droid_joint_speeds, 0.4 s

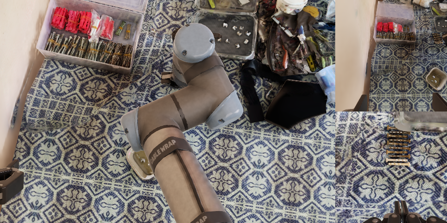R joints -57 -125 -85 -60 90 28, 644 8 84, 0 0 -100, 8 -100 0, 5. L joints -44 -53 -111 -86 70 41, 373 304 449, 48 0 -88, 0 -100 1, 87. Camera 336 11 1161, 22 3 -98, 15 -99 0

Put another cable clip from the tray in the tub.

[0.33, 0.29, -0.55, 0.26, 0.00, 0.33, 1.00, 0.00, 0.00, 0.00, 0.00, 0.00, 0.00, 0.00]
